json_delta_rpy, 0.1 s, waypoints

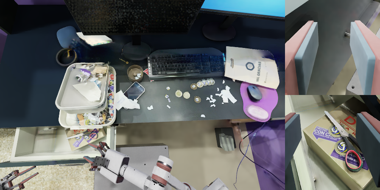R 272 152 97, 26 79 -55, 95 -32 -1, 43. L 180 448 -19, 46 -81 -36, -87 -49 1, 26. Camera 347 -52 704, 25 -4 -97, -4 -100 3

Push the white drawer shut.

{"right": {"position": {"x": 0.0, "y": 0.1, "z": 0.0}, "rotation": {"roll": -0.5, "pitch": 0.0, "yaw": 0.2}, "grip": 0.57}, "left": {"position": {"x": 20.1, "y": -0.1, "z": 0.1}, "rotation": {"roll": 0.2, "pitch": -0.3, "yaw": 0.2}}}
